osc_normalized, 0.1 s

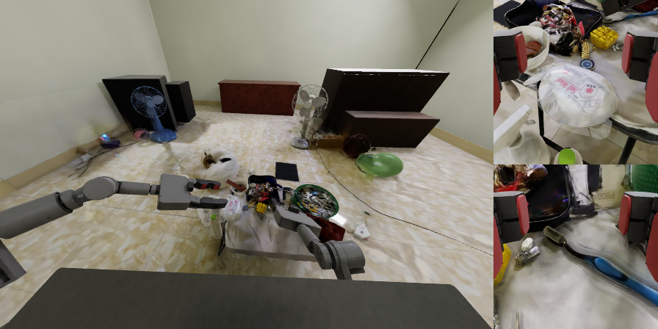R 650 -204 49, 81 1 -59, -15 -96 -23, 106. L 615 155 173, 37 -78 -50, -92 -40 -4, 106. Base. Camera 133 3 760, 79 2 -62, 3 -100 1

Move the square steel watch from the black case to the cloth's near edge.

[0.016, 0.013, 0.002, -0.011, -0.011, -0.049, -1.00, 0.000, 0.000, 0.000, 0.000, 0.000, 0.000, -1.00, 0.000, 0.000, 0.000]
